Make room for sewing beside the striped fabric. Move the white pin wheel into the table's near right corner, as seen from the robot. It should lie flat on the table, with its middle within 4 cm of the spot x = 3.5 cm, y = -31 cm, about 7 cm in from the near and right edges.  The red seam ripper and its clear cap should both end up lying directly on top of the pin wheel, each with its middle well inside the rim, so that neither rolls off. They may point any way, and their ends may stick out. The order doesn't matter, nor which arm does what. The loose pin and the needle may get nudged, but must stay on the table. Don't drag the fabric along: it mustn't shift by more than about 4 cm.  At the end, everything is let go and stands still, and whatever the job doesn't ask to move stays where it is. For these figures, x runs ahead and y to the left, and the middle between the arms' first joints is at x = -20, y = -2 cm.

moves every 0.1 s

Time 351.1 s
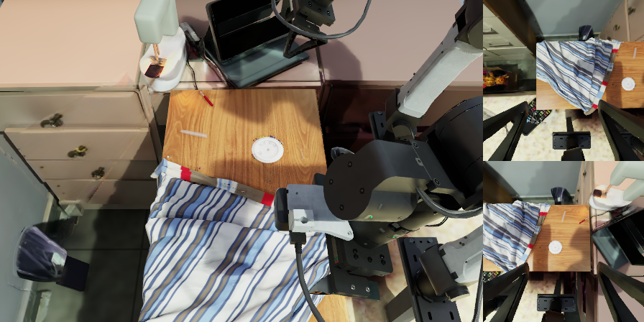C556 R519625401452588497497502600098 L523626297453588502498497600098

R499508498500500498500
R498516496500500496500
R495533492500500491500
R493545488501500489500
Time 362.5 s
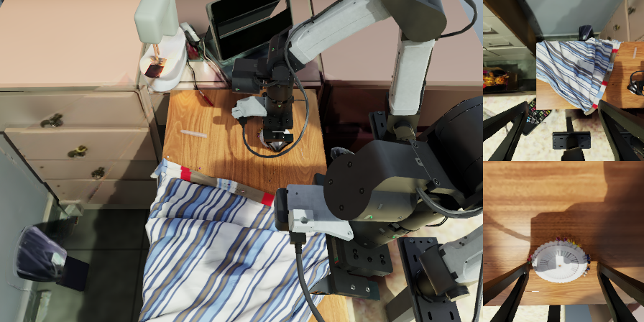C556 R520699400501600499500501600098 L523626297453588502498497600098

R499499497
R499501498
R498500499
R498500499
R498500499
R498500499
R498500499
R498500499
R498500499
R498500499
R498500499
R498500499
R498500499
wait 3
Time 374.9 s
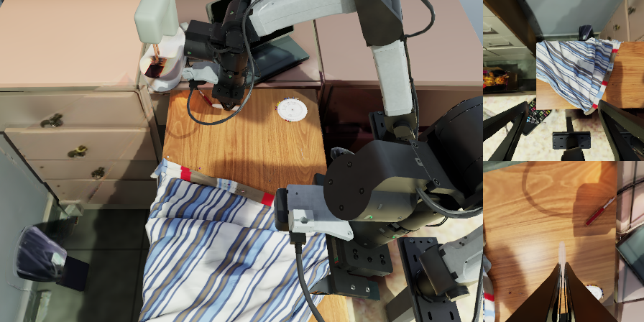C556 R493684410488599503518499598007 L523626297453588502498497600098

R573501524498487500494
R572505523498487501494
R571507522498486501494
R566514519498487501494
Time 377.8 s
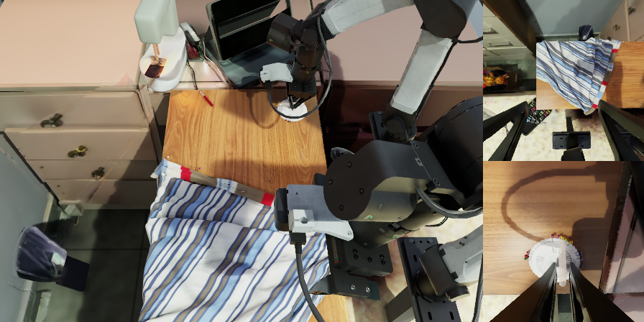C556 R532697424488599498500502600021 L523626297453588502498497600098

R499477501
R484467504502503502500
R467459509504507505500
R446465511504520505500
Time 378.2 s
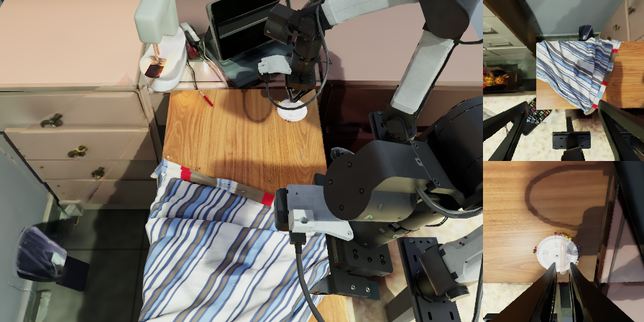C556 R529690424488599497504503600021 L523626297453588502498497600098

R434476508503531503500
R429488506502541500508
R429492507502546500508
R428492509503549500500
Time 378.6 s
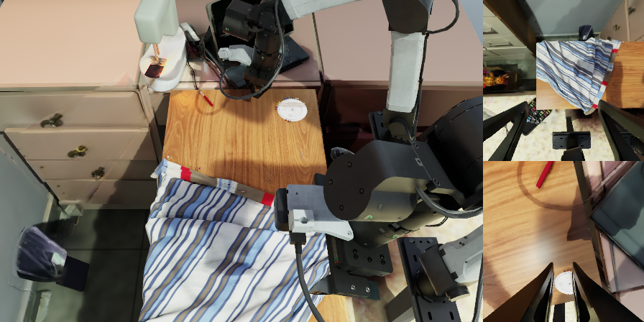C556 R505687425488599501536504593028 L523626297453588502498497600098

R428493510503550500500
R430495509504549501500
R433497508505547502500
R449501507505535502500
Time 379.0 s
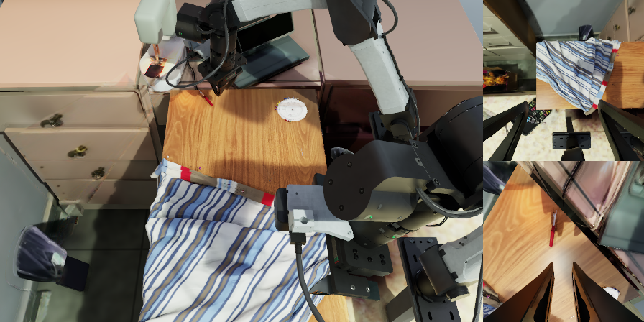C556 R483688427492600505573503569028 L523626297453588502498497600098

R463504506505524502500
R482501505504514501500
R489497504504508501500
R494494502504504501500
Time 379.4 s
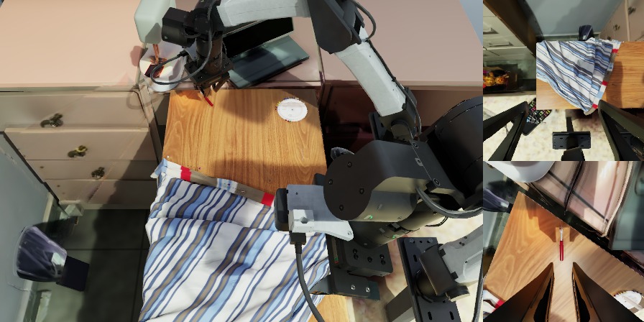C556 R477690428492599507582503557028 L523626297453588502498497600098

R494494502504502500500
R495496502504502500500
R494496502504501500500
R496497501503501500500
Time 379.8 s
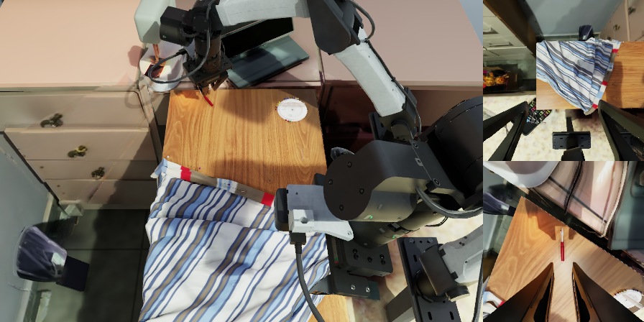C556 R476689428492599509583502556028 L523626297453588502498497600098

R498498501
hold
hold
hold
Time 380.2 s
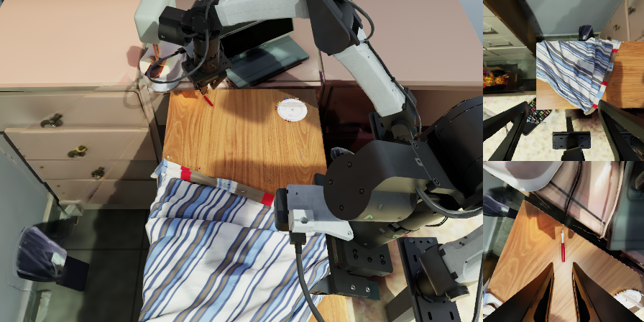C556 R476688428492599510583501555028 L523626297453588502498497600098

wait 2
R500511500
R500521501
R502528500
R508533499499499496500
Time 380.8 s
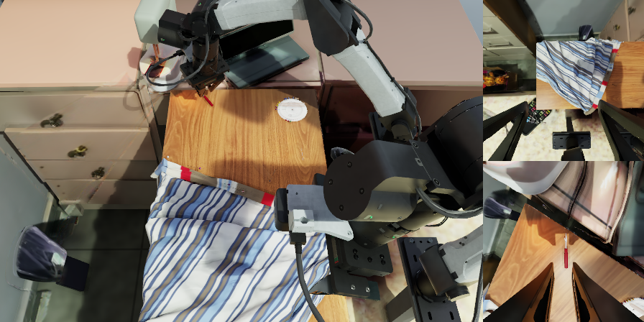C556 R474692429490599511583503555028 L523626297453588502498497600098

R510528498499499496500
R509521499499499497500
R508514499
R507511499
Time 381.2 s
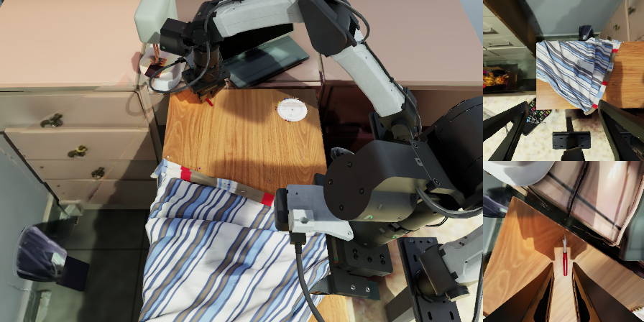C556 R475696429491599511583502555028 L523626297453588502498497600098

R507510499
R507509499
R507509499
R506507499
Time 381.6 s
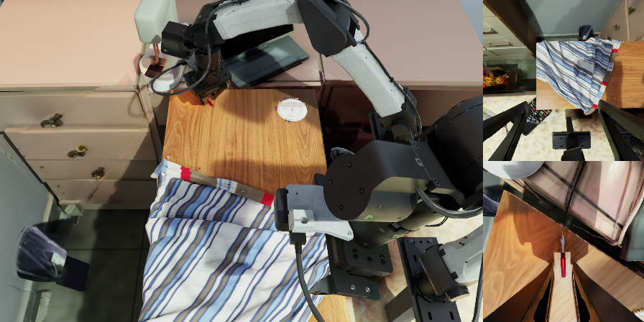C556 R476698428492599510583501555028 L523626297453588502498497600098

R503503500
hold
hold
hold
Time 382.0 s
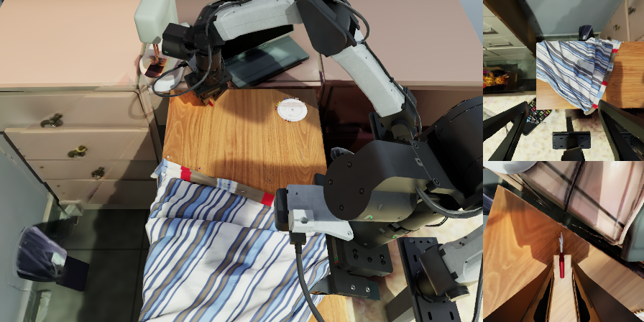C556 R477699428493599510583500556028 L523626297453588502498497600098

R500500501500500500472
R500500500500500500472
R500500500500500500492
hold
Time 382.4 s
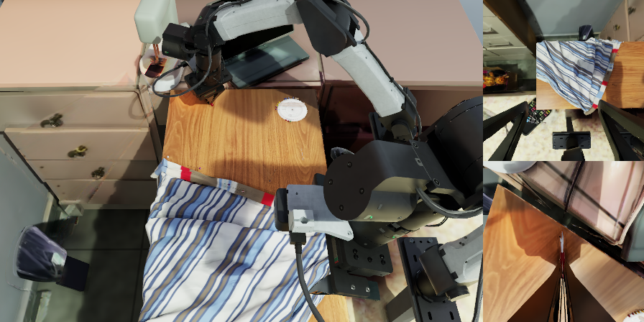C556 R477699428493599510583500556006 L523626297453588502498497600098

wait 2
R500493500
R500486500
R505474499500496501496
R506462499500492502496
R524454496500481503496
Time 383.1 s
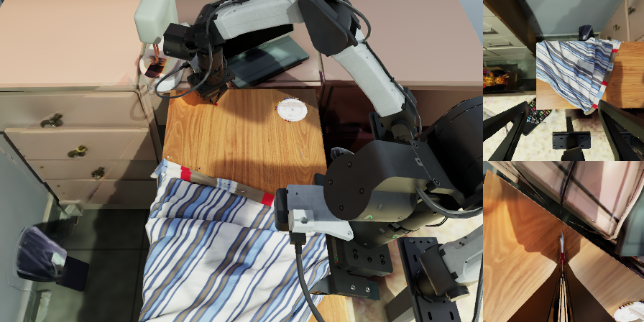C556 R481697427497600509580497560006 L523626297453588502498497600098

R539449493500472506496
R555456490500465506496
R559467490500461506496
R564481487499459503496
